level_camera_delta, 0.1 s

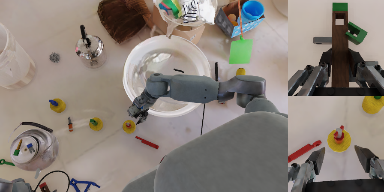R -56 1070 221, -38 87 -32, -64 1 77, 59. L -451 1180 -236, 21 90 -39, -84 -4 -55, 28. Camera 1198, 0 95 31, 100 0 0

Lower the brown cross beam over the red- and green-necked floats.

R500500500500500500501 L500496500500501500472
